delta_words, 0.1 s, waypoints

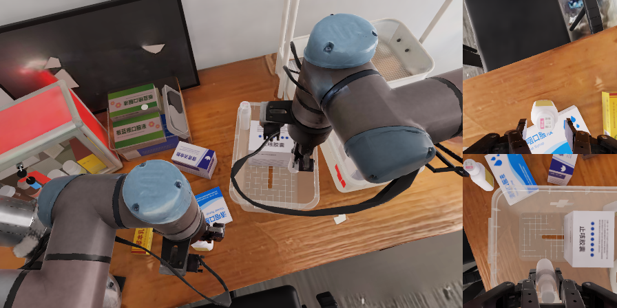R 116 537 261, 0 100 0, 9 0 100, 27. L -112 622 111, 0 100 0, -100 0 9, 54. Camera 747, -5 89 45, 100 5 0

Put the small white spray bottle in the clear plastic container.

R down 78 tipaway 0 close 27 L left 1 down 25 away 1 tipaway 0 open 1
